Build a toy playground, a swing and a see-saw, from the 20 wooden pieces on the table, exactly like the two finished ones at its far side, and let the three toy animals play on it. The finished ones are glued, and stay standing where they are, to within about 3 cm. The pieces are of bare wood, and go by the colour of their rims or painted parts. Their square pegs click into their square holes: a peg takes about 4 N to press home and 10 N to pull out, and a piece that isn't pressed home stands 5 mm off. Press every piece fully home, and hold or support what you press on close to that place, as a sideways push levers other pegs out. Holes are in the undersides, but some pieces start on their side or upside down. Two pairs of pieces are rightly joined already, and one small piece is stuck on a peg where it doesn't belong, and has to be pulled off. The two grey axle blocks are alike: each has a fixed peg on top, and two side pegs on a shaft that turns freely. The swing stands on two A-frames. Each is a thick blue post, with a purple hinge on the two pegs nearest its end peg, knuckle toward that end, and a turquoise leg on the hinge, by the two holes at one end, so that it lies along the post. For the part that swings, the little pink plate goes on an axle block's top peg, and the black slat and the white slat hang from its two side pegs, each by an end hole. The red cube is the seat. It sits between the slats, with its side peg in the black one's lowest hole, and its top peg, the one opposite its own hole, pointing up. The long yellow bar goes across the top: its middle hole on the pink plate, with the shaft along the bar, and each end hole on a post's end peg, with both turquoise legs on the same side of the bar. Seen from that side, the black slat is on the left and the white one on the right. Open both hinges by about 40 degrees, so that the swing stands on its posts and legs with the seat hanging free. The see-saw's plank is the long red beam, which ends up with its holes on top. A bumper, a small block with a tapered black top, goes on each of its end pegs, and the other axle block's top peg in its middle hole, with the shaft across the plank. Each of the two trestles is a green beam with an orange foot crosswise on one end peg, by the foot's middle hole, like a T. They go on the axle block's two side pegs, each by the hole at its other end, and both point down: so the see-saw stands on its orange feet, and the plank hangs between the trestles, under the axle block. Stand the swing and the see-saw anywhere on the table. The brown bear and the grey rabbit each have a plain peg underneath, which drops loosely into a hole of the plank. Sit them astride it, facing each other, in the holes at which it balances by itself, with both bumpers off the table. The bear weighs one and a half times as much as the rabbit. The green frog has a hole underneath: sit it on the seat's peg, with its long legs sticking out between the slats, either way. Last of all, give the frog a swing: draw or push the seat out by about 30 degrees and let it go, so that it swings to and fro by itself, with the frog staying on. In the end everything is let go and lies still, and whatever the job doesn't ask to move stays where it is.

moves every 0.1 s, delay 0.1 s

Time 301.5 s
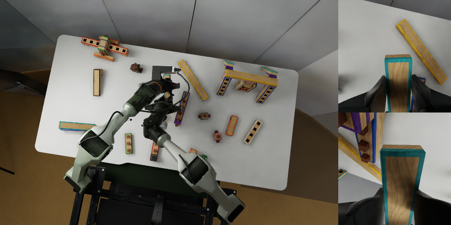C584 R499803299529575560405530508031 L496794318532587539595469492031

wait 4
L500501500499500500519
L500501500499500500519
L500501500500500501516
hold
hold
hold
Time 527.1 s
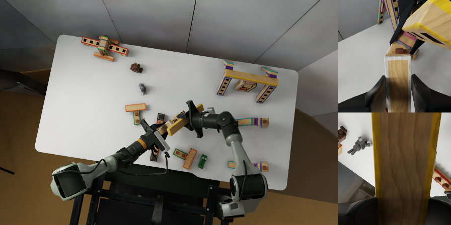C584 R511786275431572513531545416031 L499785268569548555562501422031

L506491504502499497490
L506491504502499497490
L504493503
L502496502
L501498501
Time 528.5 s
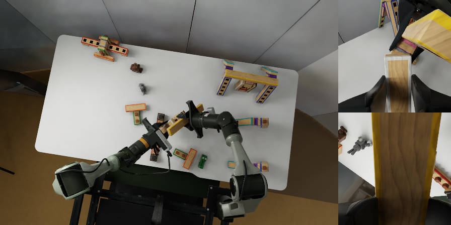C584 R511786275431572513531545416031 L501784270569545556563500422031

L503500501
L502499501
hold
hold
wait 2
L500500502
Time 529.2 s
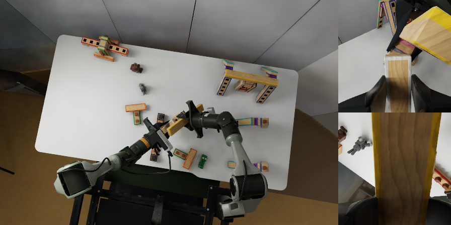C584 R511786275431572513531545416031 L503784270570545556562500422031

L501501503
L501501502
L501501502
hold
L501500501
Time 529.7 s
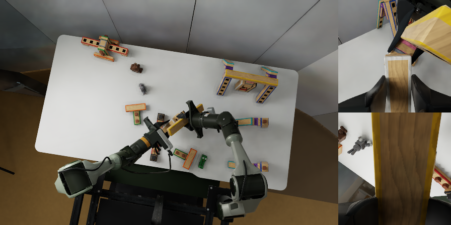C584 R511786275431572513531545416031 L503785271570545556562500422031

L501501501
L502501501
L502501501
L501502501
L501502502
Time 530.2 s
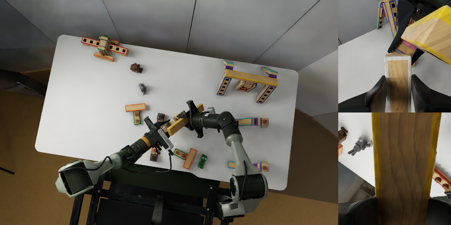C584 R511786275431572513530545416031 L503785271570544556562500422031

L502503502
L501503502
L500502502
L499502501
hold
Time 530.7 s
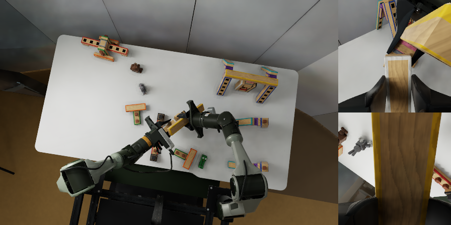C584 R511786275431572513530545416031 L504785271571544556562500421031

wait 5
R497498498500499501490 L500504501
R495497495499499502490 L501506502499499502490
R492495494499498502490 L501508503
R490494492498497503490 L501510503
R491494491498497503490 L501509502
R491494491498497503490 L500508501
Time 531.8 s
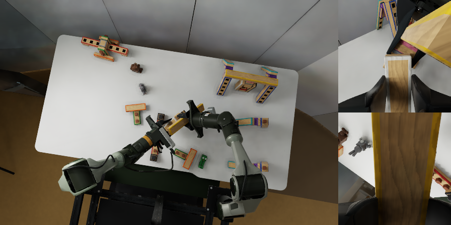C584 R511786275432572514530545416031 L505786272570544556562500422031

R491494491499497503490 L499507500
R491494491499497503490 L498507500
R491494491498497503490 L498507500
R493495493499498502490 L498505499
R495497495 L498503499
R498499497500499501490 L498501499
R500500498 L499500499500501501490
R501501500500500500490 L499499498
L499499498
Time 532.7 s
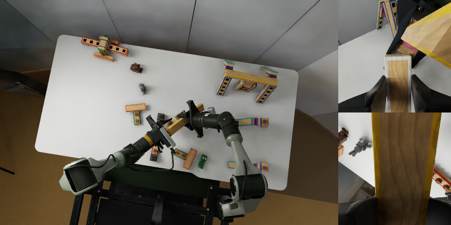C584 R511786275432572514530545416031 L505786272570544556562500422031

L499499499
L499499499
L499499499
L498499499
L498499499
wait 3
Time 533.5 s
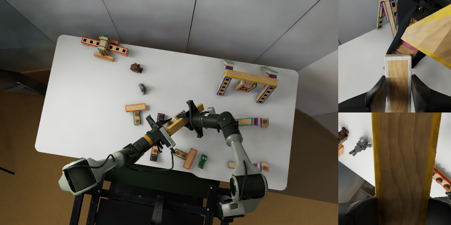C584 R511786275431571514530545416031 L505786272570545556562500422031

hold
hold
R514497506498501502490 L500500499500500499520
R527492513497502504490 L500500499500500499520
R531490516497502505490 L500500500500499499517
R539493516
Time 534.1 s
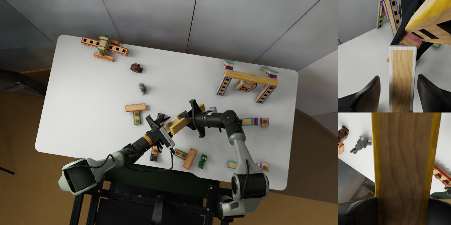C584 R515783277427568512527544414031 L505787272570545556562501422049

R544498512 L502498500
R547500509500499498490 L502498500
R545506499503494491490 L496495496
R542512489506490484490 L491493492
R540517482507487479490 L492486486500501500500
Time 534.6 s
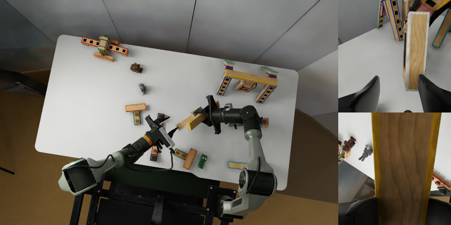C584 R530782278428569510529543414031 L504787272570545556563500422049

R540516480508485477490 L497478484500503501500
R541514482508485477490 L514475487500506502500
R543513483509486477490 L528479490498508504500
R533509491507491483490 L526484494499507503500
R535508493508490482490 L530483493499508503500
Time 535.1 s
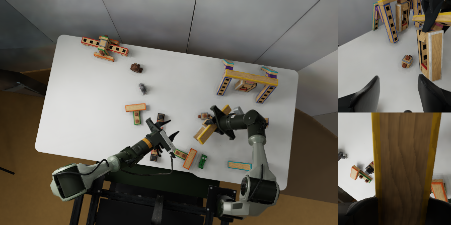C584 R542786268446584501556537426031 L507780268571547552559500419049

R539508493508489481490 L533483492498509503500
R533506496508491484490 L528486493498507502500
R536506496508490483490 L530488491498508503500
R540505495508489481490 L533488489498510504500
R534504498507491484490 L527490490499509504500
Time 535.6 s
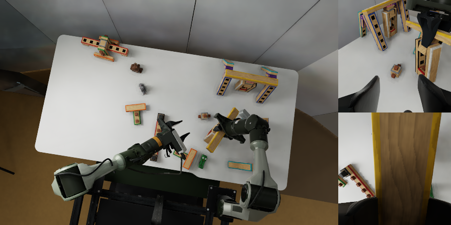C584 R554788262463593498574528439031 L519773266575550544551499414049

R538502497507490483490 L529488488499510503500
R542501497508488481490 L533487486498511503500
R534501500508490484490 L527489487498510503500
R538499499507489483490 L529487485499511503500
R542498498507487481490 L532487483499513503500
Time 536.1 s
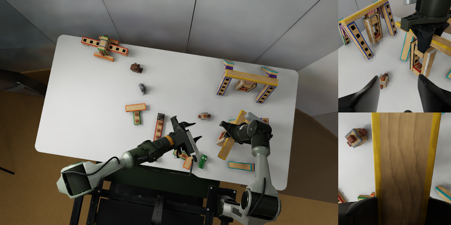C584 R564788257479598496585516450031 L530769263578553535542498409049

R535497501507489484490 L526489485499511502500
R539496500506488483490 L527488483499512502500
R542494499506486481490 L531486480499514502500
R535494502506489484490 L526488483499512501500
R538492501506487483490 L527486479499513501500
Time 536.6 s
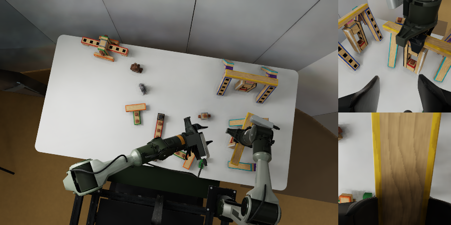C584 R575787252498600496594501465031 L541765258580555523528498404049

R540490501506486482490 L528486478499514501500
R535491503505488485490 L523488481500512501500
R534491503504488485490 L520489482501512501500
R532491504504488485490 L518490483501511501500
R532492503504488485490 L517490483500510500500
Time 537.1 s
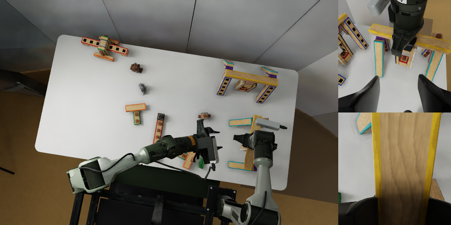C584 R586785249514599497597485479031 L550761253582556511515497401049

R527493505504490488490 L513491485500508500500
R523497506504491491490 L509493488500507500500
R520500507503492492490 L506494490500505500500
R518501508503493493490 L505495492501505500500
R517501508503493494490 L504495493501504500500
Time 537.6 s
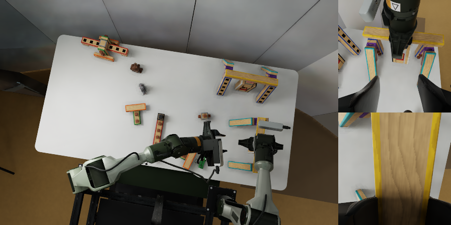C584 R593784246524597497596475489031 L554760250582556505508497400049

R517502508503493494490 L504495492501504500500
R516503508503493494490 L504494492500504499500
R516504507503493494490 L504494492500504499500
R514503509503494495490 L504495493500503500500
R511501510503495496490 L503495494
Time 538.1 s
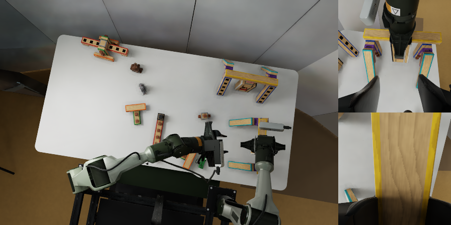C584 R596785245528596497596471494031 L556759249583556503506497400049

R509500511504496497490 L502496494
R508500511504497497490 L501496495
R508500511504497497490 L501497495
R508500511504497497490 L501497496
R507500509503497498490 L500498497
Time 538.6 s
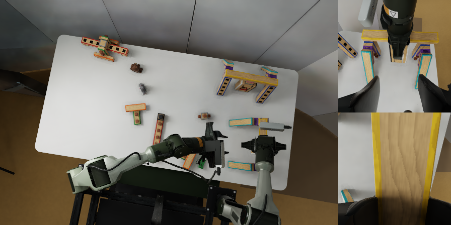C584 R597785246530595499595470495031 L556758248583556502504497400049

R504500506
R502500503
R501500502
hold
hold
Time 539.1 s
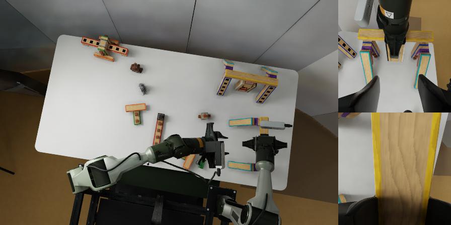C584 R598786247531595501595469497031 L556758248583556502504497400049

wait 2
R502502501501500499490
R503504501502500499490
R503504500
R502506498
R501507497
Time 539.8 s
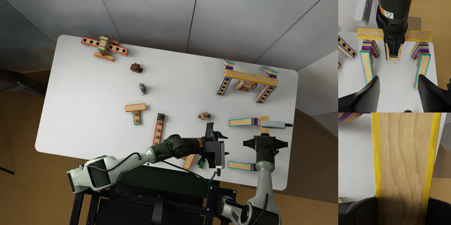C584 R600786248532595503595468497031 L556758248583556502504497400049

R500506497
R500504497
R499503497
R499502497
R499502497
R499502497
R499502498
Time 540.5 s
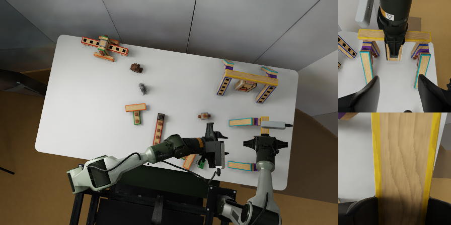C584 R600787248532595503595468497031 L556758248583556502504497400049

hold
hold
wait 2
R501501499
R501502499501500500490
R501502499
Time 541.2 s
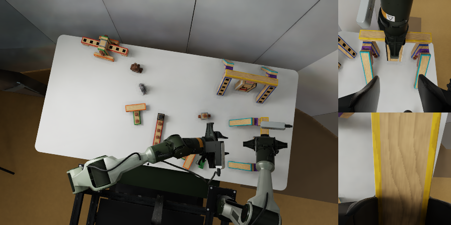C584 R600788248532595502595469496031 L556758248583556502504497400049

R501502500
R502501500
R502501500
R501501500
R501502500
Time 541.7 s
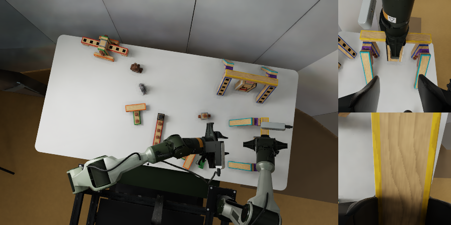C584 R600789247532595503595469496031 L556758248583556502504497400049

R501502500
R501502500
R501502500
hold
R501502500
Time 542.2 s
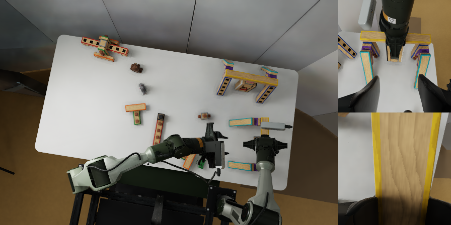C584 R600789248532595503595469496031 L556758248583556502504497400049

hold
R500502500
R500502500498500500490
hold
hold
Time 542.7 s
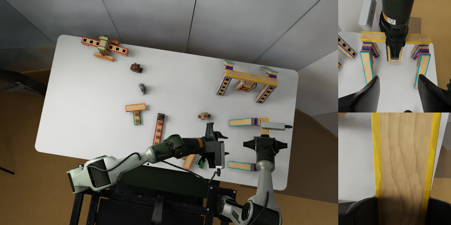C584 R601790247532595502595468496031 L556758248583556502504497400049

hold
hold
hold
hold
hold
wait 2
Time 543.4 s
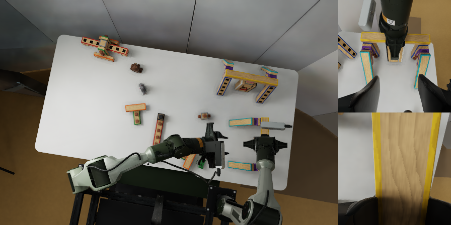C584 R601790248532595502595468497031 L556758248583556502504497400049

R500499501500500500516
R499499501501500500516
R499500501501500500514
hold
R499501498
R499501498
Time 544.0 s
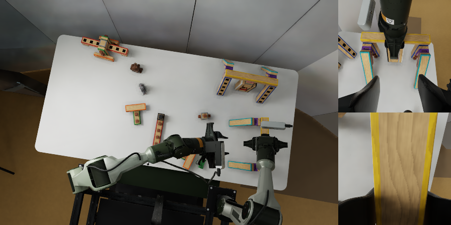C584 R601790248532595502595468496045 L556758248583556502504497400049

R499501498
R499501498
hold
R497492499499500500500
R495484499
R496485500
R497489500
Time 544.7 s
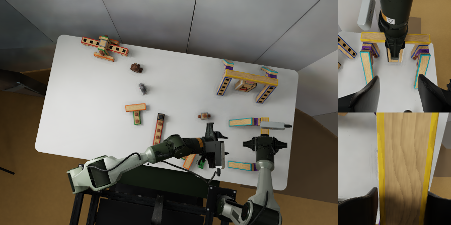C584 R600788247532595502595468497045 L556758248583556502504497400049

R498494501
R499496501
R499496501
R500496501
R500497501
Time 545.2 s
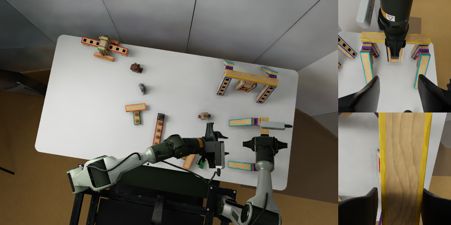C584 R600787247532595501595468496045 L556758248583556502504497400049

hold
hold
hold
R500500500500500501460
R500500500500500501460
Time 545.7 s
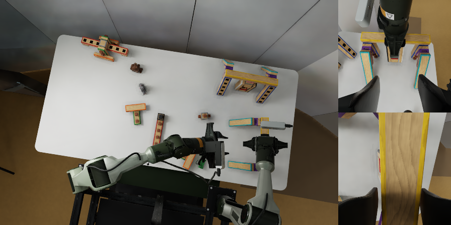C584 R599786248532595501595468496039 L556758248583556502504497400049

R500500500500500500468
R500500500500500500469
R500500500500500500469
R500500500500500500469
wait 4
R501502500
R502504500499501499490
R503505500
R503505500
R503508498
R502511497498501500490
R501513494496501500490
R501515493495501501490
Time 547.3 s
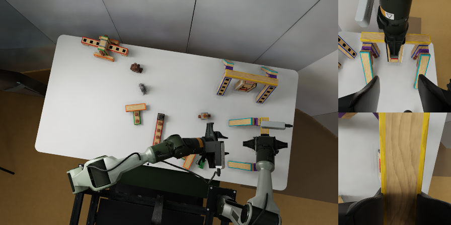C584 R599786248532595501595469496031 L556758248583556502504497400049

R501515493496501501490
R501514493496501501490
R501514493496501501490
R501514493496501501490
R501514493496501501490
R501514493496501501490
R501512493496501501490
R501506497499500500490
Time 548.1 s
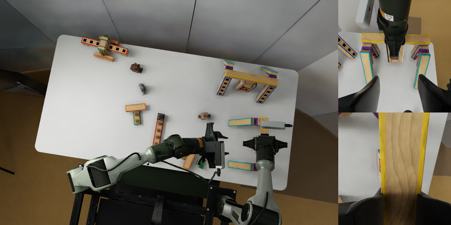C584 R600787248532595501595468496031 L556758248583556502504497400049

R501499499500499499490
R501500499
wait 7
R500497499
R500494499
R501494499
R501495501
R501495500
R501495500
R501495501
R501495500
R501495500
R500496501
R500496501
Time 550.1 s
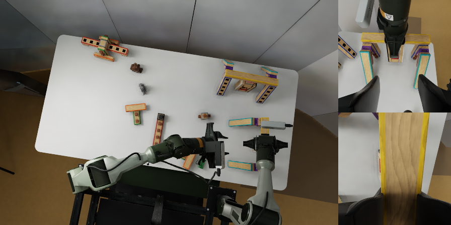C584 R600787247532595500595468496031 L556758248583556502504497400049

R500497502
R500497502
R500497503
R500498502
R500498502
R500498502
R500498502
R500498502
R501499502
R501499502
hold
R500501501
R500503501
R500503501
R500503500
R500503500
R501503500
R501503500
R500503500
R500503501
R500502500
hold
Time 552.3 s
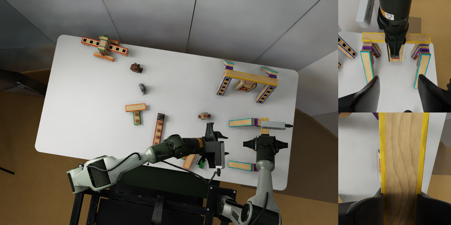C584 R600787247532595500595468497031 L556758248583556502504497400049

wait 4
R500501501500500500516
R500501500500500500516
R500501500500500500514
R499501498
R499501497
R499501496
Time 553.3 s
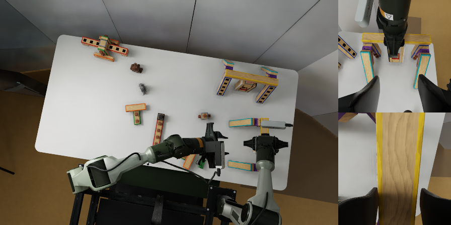C584 R600787248533594502594467497045 L556758248583556502504497400049

R499501496
R499501497
R499501498
R499501490
R499500483
R499499480
R501497487
R501497490500500500500
R501497492
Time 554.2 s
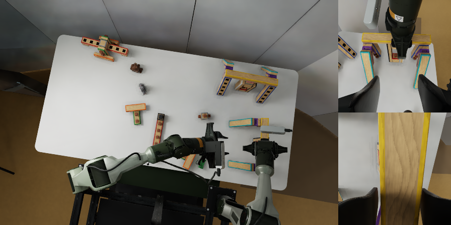C584 R600787242532595500595468497045 L556758248583556502504497400049

R501498490
R501498490
R501498490
R501498491
R500498494
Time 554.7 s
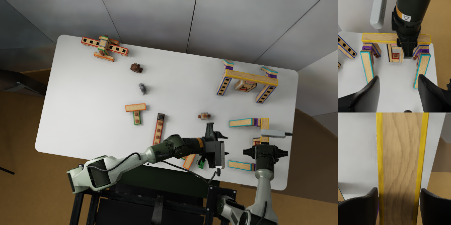C584 R600787238532595498595468497045 L556758248583556502504497400049

R500498497
R501498499
R501498500
R501498500
R500498501
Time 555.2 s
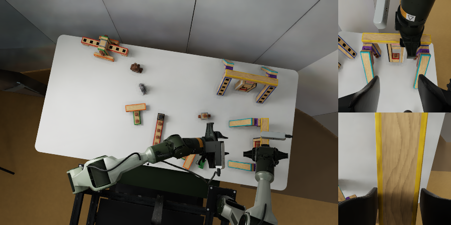C584 R600787237532595498595468497045 L556758248583556502504497400049

hold
hold
hold
R500500501500500501460
R500500501500500500460
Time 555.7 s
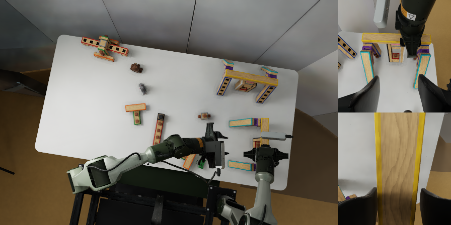C584 R600787237532595499595468497032 L556758248583556502504497400049

R500500501500500500468
R501500501500500500470
R500500501500500500470
R500500501500500500470
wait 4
R500501501501500500490
R500503502502500500490
R500503502
R500503503503499500490
R500506501502500500490
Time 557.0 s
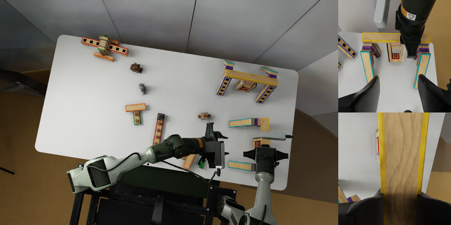C584 R600787237532595499595468497031 L556758248583556502504497400049

R499508499501500500490
R499509497499500501490
R499511495
R499510495
R499510496
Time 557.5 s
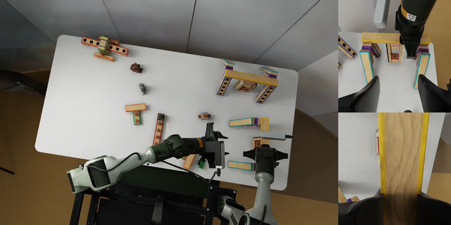C584 R600787237532595501595468496031 L556758248583556502504497400049

R499509496
R499509495
R499509495
R499509496
R500505498499500500490
R501501501501499500490
hold
R500502500
R500502500
R500502500
R500502500
R500502500
R500502500
R500502500
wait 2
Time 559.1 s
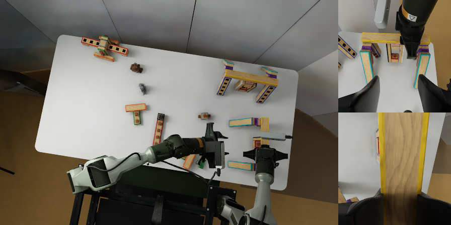C584 R600787237532595502595468496031 L556758248583556502504497400049

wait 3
R500497500
R500493501
R501494500
R501494500
R500494500
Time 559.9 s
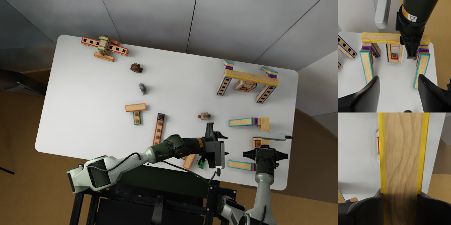C584 R600788237531595502595469496031 L556758248583556502504497400049

R500494501
R500494501
R500494501
R500495501
R501495501
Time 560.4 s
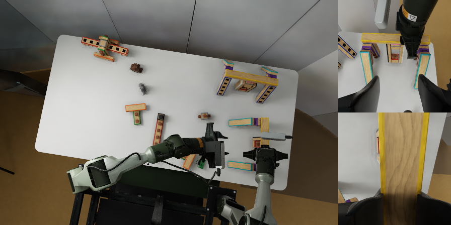C584 R599787237531595502595469497031 L556758248583556502504497400049

R501496502
R501497502
R501497501
R501498501
hold
